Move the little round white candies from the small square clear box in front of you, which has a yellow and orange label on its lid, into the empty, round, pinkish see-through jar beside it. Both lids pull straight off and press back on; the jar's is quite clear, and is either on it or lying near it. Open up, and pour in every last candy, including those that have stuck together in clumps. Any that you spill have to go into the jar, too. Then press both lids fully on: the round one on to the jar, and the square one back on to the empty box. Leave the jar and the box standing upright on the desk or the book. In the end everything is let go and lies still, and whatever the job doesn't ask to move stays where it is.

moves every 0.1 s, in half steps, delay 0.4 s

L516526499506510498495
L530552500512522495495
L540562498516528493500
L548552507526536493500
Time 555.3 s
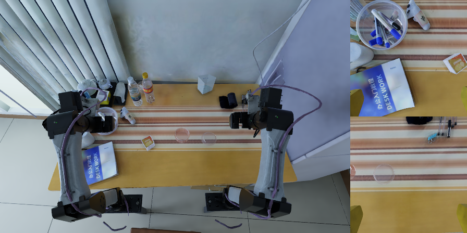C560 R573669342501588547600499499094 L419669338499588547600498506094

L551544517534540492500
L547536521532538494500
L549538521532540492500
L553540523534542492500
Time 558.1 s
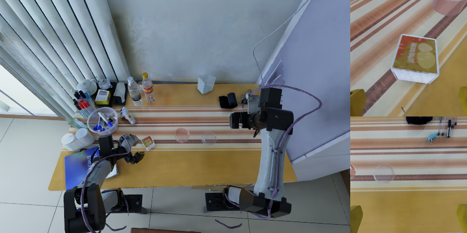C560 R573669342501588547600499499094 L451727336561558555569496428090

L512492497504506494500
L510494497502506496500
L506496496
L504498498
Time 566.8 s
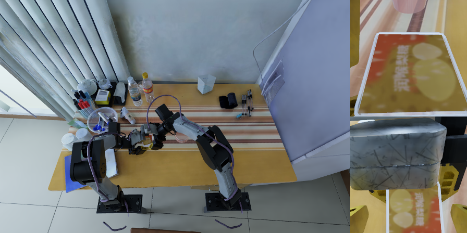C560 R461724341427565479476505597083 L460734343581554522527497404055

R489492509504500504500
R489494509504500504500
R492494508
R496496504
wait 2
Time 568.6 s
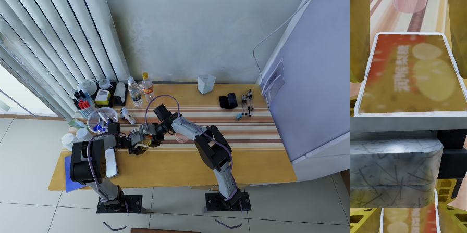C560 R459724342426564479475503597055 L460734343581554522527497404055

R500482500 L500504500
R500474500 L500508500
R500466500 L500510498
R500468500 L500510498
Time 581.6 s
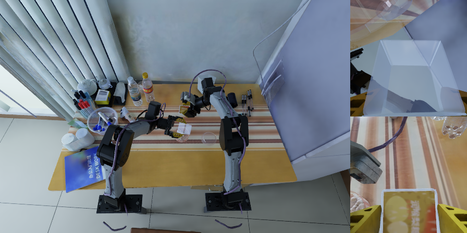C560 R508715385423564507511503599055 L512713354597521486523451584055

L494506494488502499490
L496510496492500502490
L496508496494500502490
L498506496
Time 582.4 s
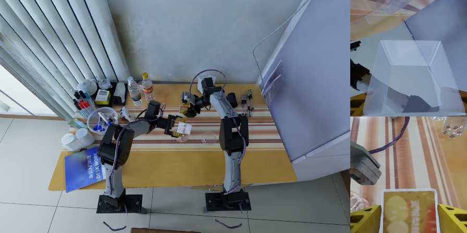C560 R508715385423564507511503599055 L511712354597517483523456587055

hold
hold
hold
hold
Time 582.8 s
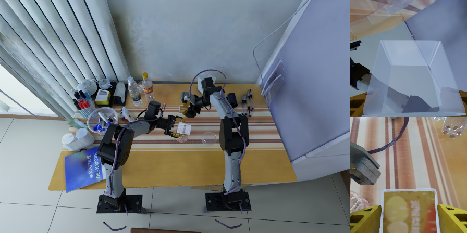C560 R508715385423564507511503599055 L511712353597518483523457587055

hold
L492484498516504501490
L484470497532510502490
L476454497546514504490
L474436497556516503490
L471438486558518503490
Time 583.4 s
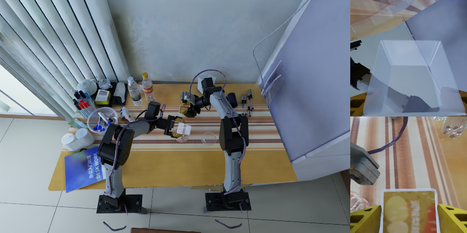C560 R508715385423564507511503599055 L511713353597518483523457587055

L467446478558518507490
L465452478560518507490
L463456478562518507490
L461464480562520507490
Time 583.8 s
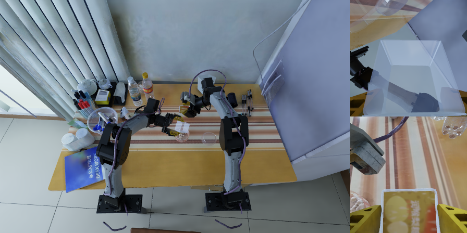C560 R508715385423564507511503599055 L507708354595523480529441575055

L461470480564520507490
L461476482564520507490
L459484480564520507490
L459486482566520508490
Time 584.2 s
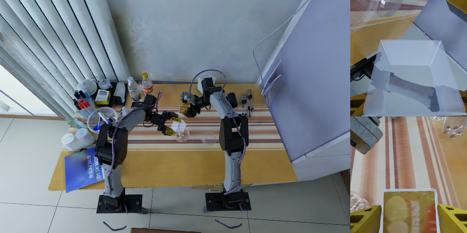C560 R508715385423564507511503599055 L502705353593530479536425555055

L457486484568520508490
L457490484566520510490
L457494482564520509490
L457498484564522509490
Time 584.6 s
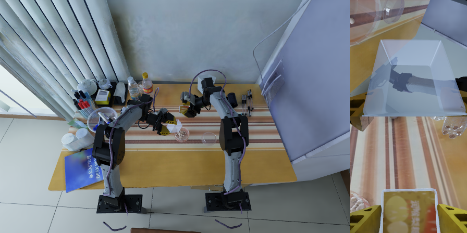C560 R508715385423564507511503599055 L497705351591537480541414531055

L457498484564522509490
L457498486564522509490
L457498484564522509490
L459498486566522510490
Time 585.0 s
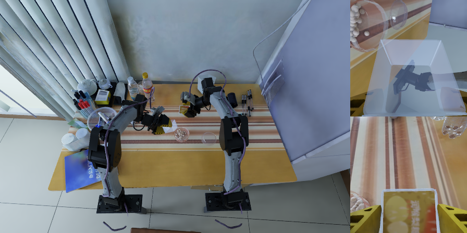C560 R508715385423564507511503599055 L490706350588544484545411503055

L460498490566522510490
L462500494568522508490
L464502498568520508490
L466504498570520508490
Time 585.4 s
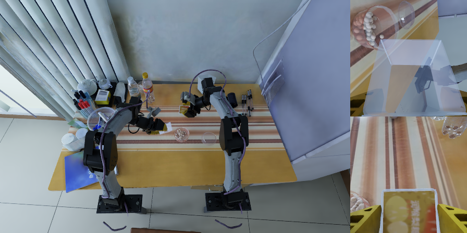C560 R508715385423564507511503599055 L485708348586549488546414480055

L466504500570520510490
R479502477500494502490 L466508502568520510490
R458506456500488502490 L464514504566520510490
R455502451502488502490 L470512506556518509490
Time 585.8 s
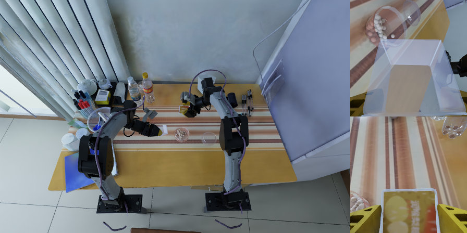C560 R508715385423564507511503599055 L478711346584554495545424453055

R439486447506484502490 L472516506552516507490
R437474449510484503490 L474518507550516507490
R435474444510484505490 L472522502550514507490
R452478461508488502490 L480510507542512506490
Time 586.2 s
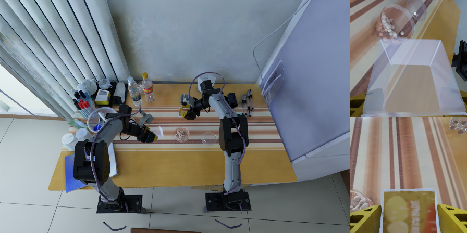C560 R505720379424565501508507599055 L473715344583556501542439433055

R452484461508490502490 L479512509542512506490
R450486459506488502490 L479516511546512506490
R443488445506486502490 L476528507546512508490
R452484457506488502490 L484518505538510506490
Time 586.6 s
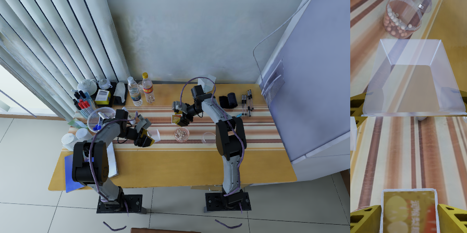C560 R495719370424564495498506600055 L469721343583556506539451422055

R450484457508488502490 L483516511542512506490
R448486457508490502490 L481520513546512506490
R441488447506488502490 L475532509546512506490
R452486459506490502490 L483522509536510506490
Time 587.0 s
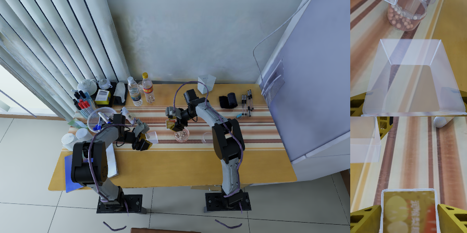C560 R489720363424564490492506599055 L467725342582556510536461415055

R448486463506488504490 L485526511538512506490
R450490465506488504490 L485534511540514506490
R452492465506488504490 L484540505536512504490
R450498465504492502490 L488536507526510503490
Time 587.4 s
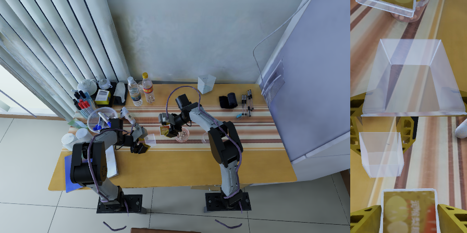C560 R479721353425564483483506598055 L463731341582556516533477408055

R451502471 L495524512522508501490
R459504482 L501516514516506501490
R466502490 L502512508512504499490
R470502496 L502504506508502498490
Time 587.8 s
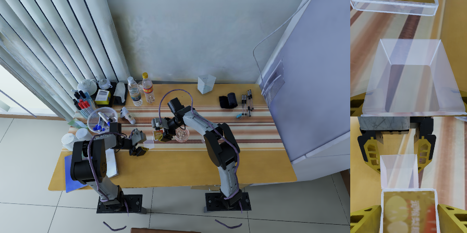C560 R473721348426564480477504597055 L461737341581556519530489405055

R474504501 L502502504
R476506501
R478508499
R478512499
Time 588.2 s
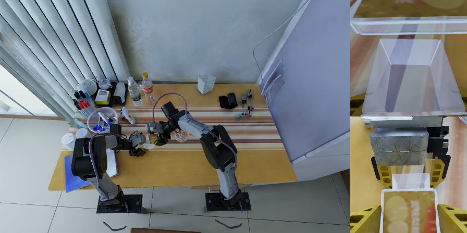C560 R467723343426564479476504597055 L460740342581554521528495404055

R478516499
R480518499
R486518501
R490518501
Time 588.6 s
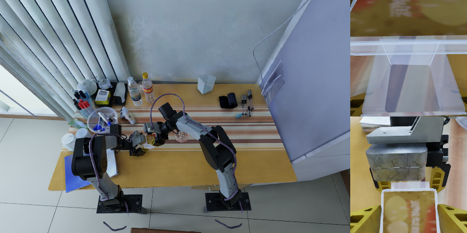C560 R464722343425563480477503597055 L460740343581554521528497404055

R492516504
R494516504
R494516502
R494516502
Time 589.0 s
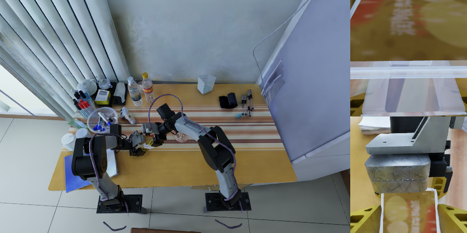C560 R462722342425563481477502597055 L460740343581554521528497404055

R494514502
R496506502
R496500502
R498496502
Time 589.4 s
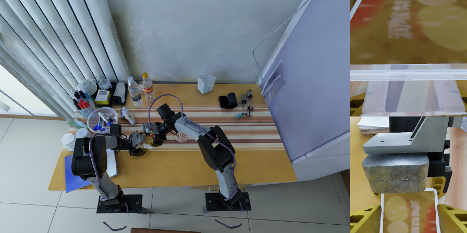C560 R462723343425564481477503597055 L460740343581554522527497404055

R498494502
R498496502
R498496502
R498496502
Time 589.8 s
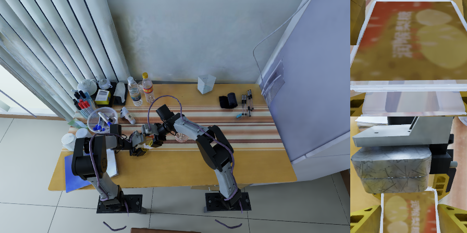C560 R462725342426564480477503597055 L460740343581554522527497404055

R498496502
R500496502
hold
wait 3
R494504498498498500490 L500500500500500500535
